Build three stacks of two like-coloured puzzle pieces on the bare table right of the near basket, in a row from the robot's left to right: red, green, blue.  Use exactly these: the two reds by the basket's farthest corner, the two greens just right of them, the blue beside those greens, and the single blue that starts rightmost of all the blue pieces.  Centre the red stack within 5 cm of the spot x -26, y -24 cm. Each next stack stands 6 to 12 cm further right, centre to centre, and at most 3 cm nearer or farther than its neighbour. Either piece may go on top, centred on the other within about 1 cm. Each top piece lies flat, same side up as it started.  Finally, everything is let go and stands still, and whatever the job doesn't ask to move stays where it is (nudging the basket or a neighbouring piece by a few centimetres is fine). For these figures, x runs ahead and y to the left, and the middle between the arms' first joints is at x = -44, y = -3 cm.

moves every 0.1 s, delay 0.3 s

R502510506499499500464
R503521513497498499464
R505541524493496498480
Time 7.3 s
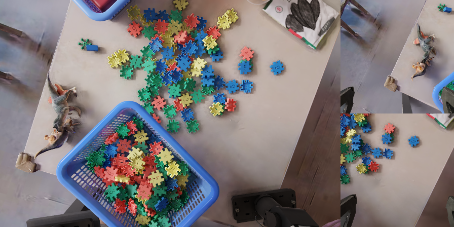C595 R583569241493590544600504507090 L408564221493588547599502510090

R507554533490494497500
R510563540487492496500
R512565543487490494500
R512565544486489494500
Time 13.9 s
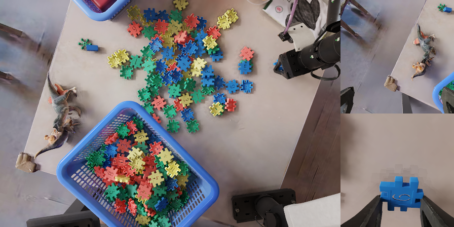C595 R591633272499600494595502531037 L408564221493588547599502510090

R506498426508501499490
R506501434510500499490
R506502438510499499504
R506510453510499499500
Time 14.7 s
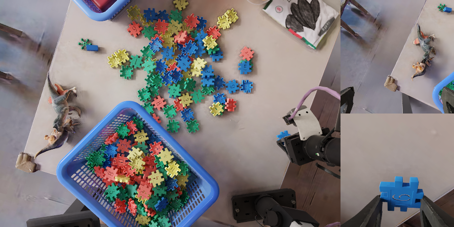C595 R592629219499600494596503529037 L408564221493588547599502510090

R503516509507500499490
R503514506505500499490
R502511505504500499504
R502507504504500500500
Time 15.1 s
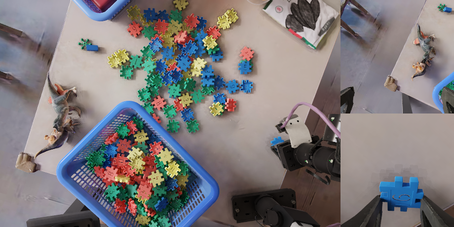C595 R592636215499600495595502530037 L408564221493588547599502510090

R502505503504500500490
R501503501503500500490
R500503500503500500504
R500502500
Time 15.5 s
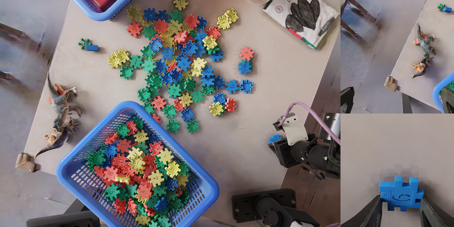C595 R592639216499600497595502530037 L408564221493588547599502510090

R500502500502500500490
hold
R501499502502500500504
hold
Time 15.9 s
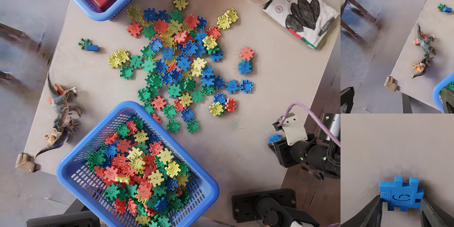C595 R593639216499600497595501530037 L408564221493588547599502510090

R500499501501500500490
hold
R499500500500500500504
hold
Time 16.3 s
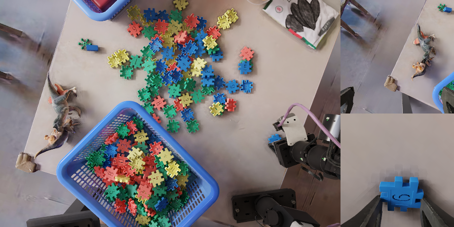C595 R593640216500600499595501530037 L408564221493588547599502510090

R499500500500500500490
R500500500500500500519
R500500500500500500520
R500500500500500500514
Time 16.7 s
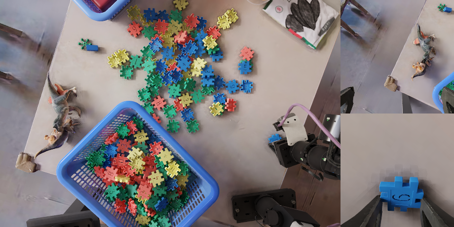C595 R593640216500600499595501530037 L408564221493588547599502510090

hold
hold
hold
R500496500
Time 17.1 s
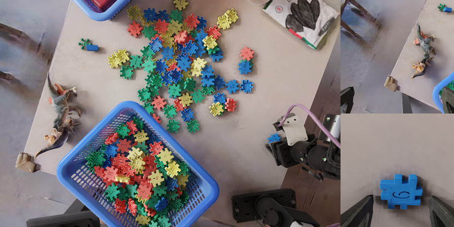C595 R593639216500600499595501530055 L408564221493588547599502510090

R500492501
R499478501499502500500
R497466500498503500500
R476462506496509501500
R454466508493514501500
R434481507487521502500
R429492506484530502500
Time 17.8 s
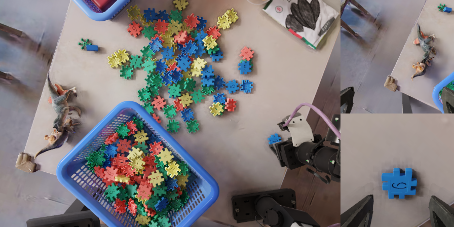C595 R592633218500600501596500529055 L408564221493588547599502510090

R428499508482537501500
R428500510483541500500
R426499513484542499500
R426499514484542499500
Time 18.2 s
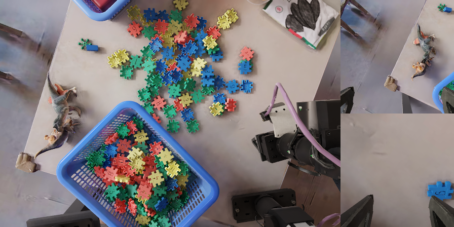C595 R571627223498600493598503519055 L408564221493588547599502510090

R425499513484541499500
R426500512484539499500
R429501509485533498500
R433504508485529498500
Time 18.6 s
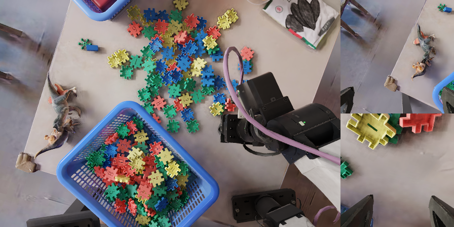C595 R543627231491598481598505481055 L408564221493588547599502510090

R448508503488521497500
R461511499491515497500
R481510495493510496500
R492507496495506496500
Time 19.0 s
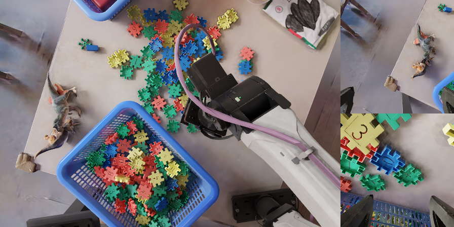C595 R522628236484596475591505459055 L408564221493588547599502510090

R499504498496504497500
R500504499497502497500
R500504499497502497500
R501504499497501497500
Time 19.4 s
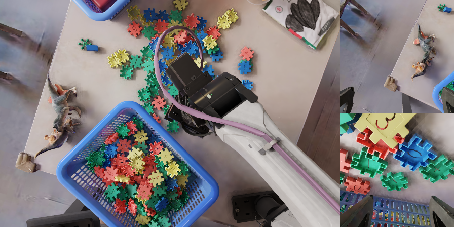C595 R515630236482594472587502451055 L408564221493588547599502510090

R501504499498501497500
R502503498
R502501498
hold
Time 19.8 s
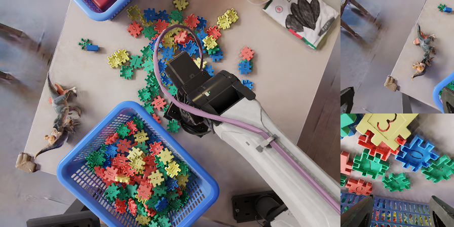C595 R514630236483594471586500449055 L408564221493588547599502510090

hold
hold
hold
hold
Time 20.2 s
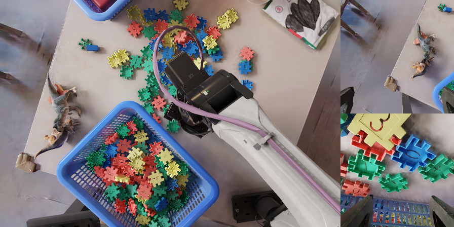C595 R515630235484594470586498448055 L408564221493588547599502510090

hold
R495503498
R491505494500498500500
R488508492
R487509492500498501500
R489512495501498501500
R491515497
R494517497
